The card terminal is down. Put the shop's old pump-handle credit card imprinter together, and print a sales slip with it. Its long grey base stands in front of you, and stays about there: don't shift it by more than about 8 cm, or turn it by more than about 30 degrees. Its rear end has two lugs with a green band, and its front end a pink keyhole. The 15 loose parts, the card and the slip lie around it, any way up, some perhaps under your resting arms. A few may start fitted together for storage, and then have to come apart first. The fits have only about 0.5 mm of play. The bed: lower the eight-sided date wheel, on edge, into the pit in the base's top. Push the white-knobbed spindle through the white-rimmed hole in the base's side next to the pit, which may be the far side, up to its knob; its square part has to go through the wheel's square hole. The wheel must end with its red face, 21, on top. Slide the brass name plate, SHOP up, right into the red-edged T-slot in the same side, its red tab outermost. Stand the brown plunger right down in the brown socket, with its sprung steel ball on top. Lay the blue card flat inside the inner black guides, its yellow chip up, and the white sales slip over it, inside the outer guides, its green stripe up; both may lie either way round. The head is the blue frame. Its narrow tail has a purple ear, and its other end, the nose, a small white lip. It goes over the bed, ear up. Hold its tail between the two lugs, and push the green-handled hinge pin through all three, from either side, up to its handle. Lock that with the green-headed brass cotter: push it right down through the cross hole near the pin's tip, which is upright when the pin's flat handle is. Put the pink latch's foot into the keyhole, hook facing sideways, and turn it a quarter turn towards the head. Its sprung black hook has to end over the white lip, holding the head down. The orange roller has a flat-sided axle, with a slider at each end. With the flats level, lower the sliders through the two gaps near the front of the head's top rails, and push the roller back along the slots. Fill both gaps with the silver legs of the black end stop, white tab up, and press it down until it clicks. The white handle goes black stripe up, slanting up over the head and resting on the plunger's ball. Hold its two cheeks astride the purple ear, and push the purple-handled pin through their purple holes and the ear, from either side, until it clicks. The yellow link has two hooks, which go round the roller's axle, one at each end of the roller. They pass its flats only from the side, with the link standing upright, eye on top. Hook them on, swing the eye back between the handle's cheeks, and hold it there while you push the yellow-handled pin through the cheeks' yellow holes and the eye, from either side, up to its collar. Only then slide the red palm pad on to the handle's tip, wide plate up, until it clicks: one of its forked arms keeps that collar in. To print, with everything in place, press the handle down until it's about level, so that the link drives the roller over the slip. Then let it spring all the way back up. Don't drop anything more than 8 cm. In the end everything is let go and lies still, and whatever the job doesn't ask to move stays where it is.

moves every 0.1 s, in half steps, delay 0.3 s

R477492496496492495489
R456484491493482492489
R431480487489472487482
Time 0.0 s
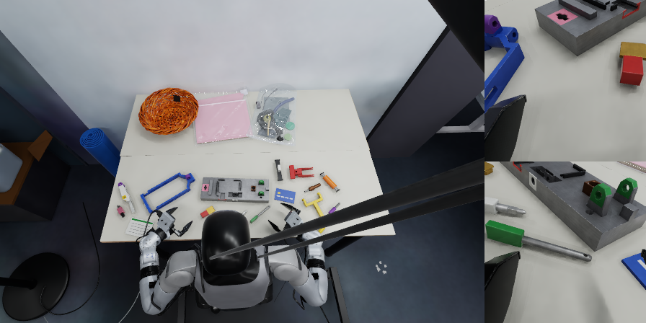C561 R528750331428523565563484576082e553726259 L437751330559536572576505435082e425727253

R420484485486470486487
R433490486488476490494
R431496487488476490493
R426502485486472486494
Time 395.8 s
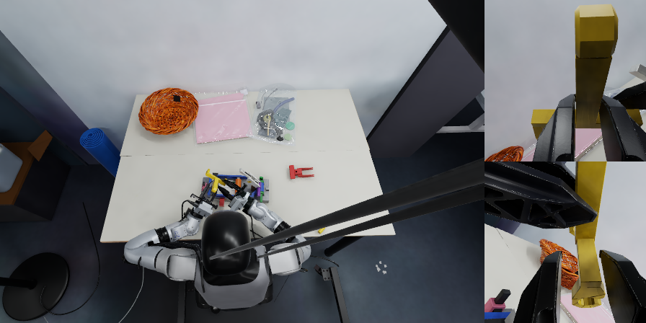C561 R475715348420470553558437552025e546732292 L473708346551465578582546467014e412711289

R523508487
R543516473
R558514468500500496500
R560506471504502492500
R562498488504506482500
R560494501502508471500
R562494511501512463500 L505498502492506503490
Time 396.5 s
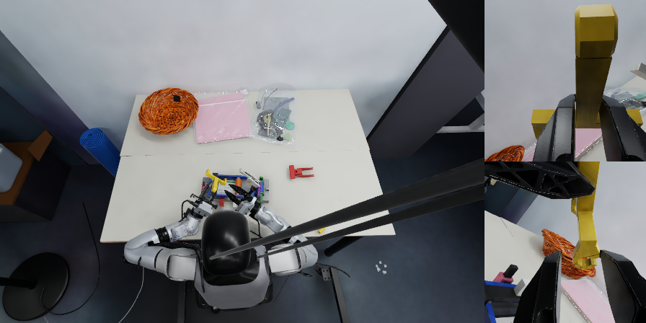C561 R484720343420475554555434552025e552730288 L473709346551465579582547467014e412710289

R563496515501514461500 L509498507488514507490
R566496516501514461500 L515500512480524510490
R566494518503514461500 L516502515474530510490
R566494518503514461500 L515506518470530511490
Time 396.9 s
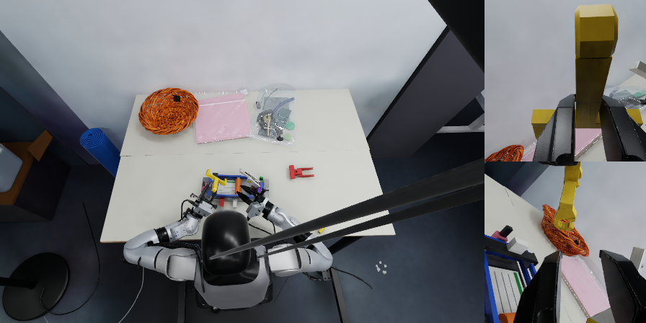C561 R497721344420495559540422548025e562720283 L474709347557471577578548460014e411708289

R566494518502514459500 L515508518470530511490
R568494517502516459500 L513512519470530511490
R569494519502516459500e517450483 L511514519471530513490
R567492520504516460500e511456483 L511516519471530513490
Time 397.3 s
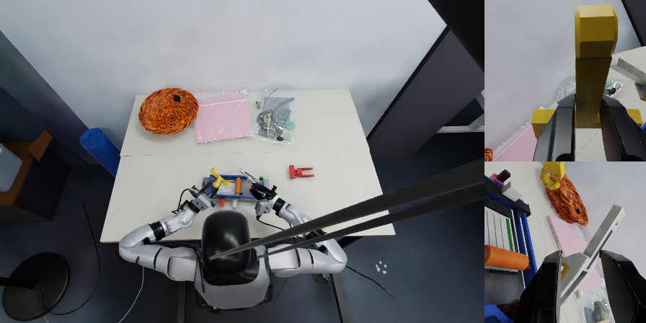C561 R507721346425513565524414545025e568711281 L477710349571487569566546441014e410703291

R570492521506514457500 L512518521469530514490
R572492520505514456500 L510524522469530514490
R572492522505514456500 L510526520469530514490
R575490525507516455500 L510528520469530514490
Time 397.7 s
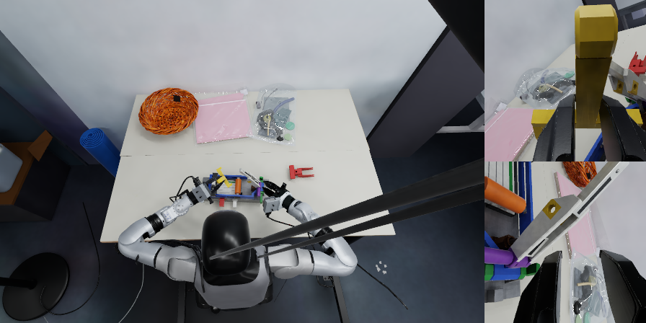C561 R518722349436531570506411544025e571702278 L480713351584505554548539422014e411700294

R575490524507516455500 L510526522469528514490
R577492523507516455500 L508528523469528514490
R577492525506516453500 L506530521469528516490
R579492524506516453500 L506532521469528516490
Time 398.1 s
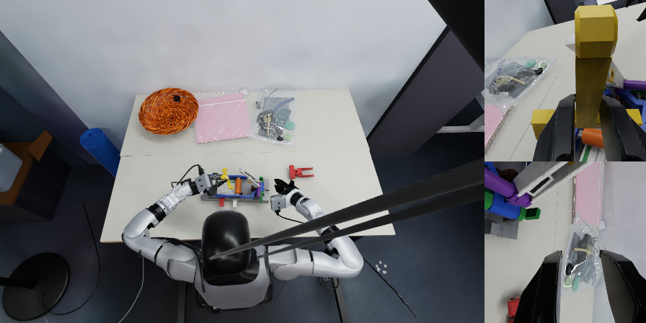C561 R529722351451545574486411544025e572696276 L483718354592521534528527408014e415700301

R579492524504518454500 L506532521469528516490
R580492521504518454500 L504530522473524512490
R580490521504516454500 L501528521476520511490
R580490521504516454500 L497530516484512508490
